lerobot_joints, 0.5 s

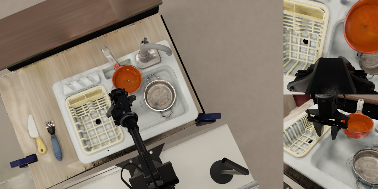R joints -2 -10 41 4 58 -14, 222 -3 116, -2 4 -100, 18 -98 -4, 31. Camera 30 12 1444, 15 -7 -99, -41 -91 0
{"j1.pos": -1.6, "j2.pos": -9.8, "j3.pos": 41.1, "j4.pos": 4.4, "j5.pos": 57.9, "j6.pos": -14.5, "grip.pos": 55}

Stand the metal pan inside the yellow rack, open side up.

{"j1.pos": -14.3, "j2.pos": -9.4, "j3.pos": 42.0, "j4.pos": 3.2, "j5.pos": 56.7, "j6.pos": -27.4, "grip.pos": 54}
